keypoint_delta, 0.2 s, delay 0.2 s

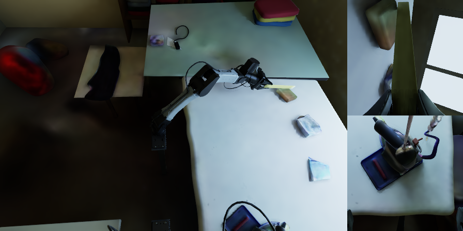R 224 648 -84, 48 87 5, 9 1 -100, 98. L 554 850 725, 93 33 -13, 35 -93 10, 25. Camera 967, 0 85 52, 100 0 0

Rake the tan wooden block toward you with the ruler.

R500500500 L521473503493516497511470503
